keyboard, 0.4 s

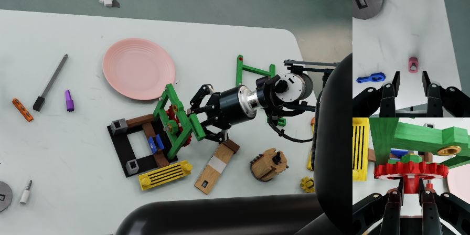R 237 764 407, -56 83 3, -38 -29 88, 23. L -284 811 194, -24 97 9, -29 1 -96, 42. Camera 857, 23 85 47, 96 -27 0

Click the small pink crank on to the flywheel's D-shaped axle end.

R> x17 L> a2 f15
